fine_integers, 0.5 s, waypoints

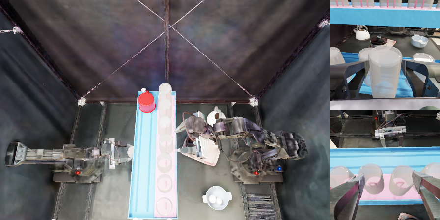R -2 -43 532, -2 82 -58, 100 3 1, 63. L 35 187 197, 11 -97 -22, -99 -12 1, 54. Camera -208 -7 1213, 43 2 -90, 1 -100 -1
-166,-4265,53219,-16163,-16733,-8510,6251,3456,18688,19707,14735,-12966,11618,5350

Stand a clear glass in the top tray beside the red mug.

-165,-4270,53211,-16168,-16763,-8495,6280,8638,23644,30199,16446,-11536,13178,4096
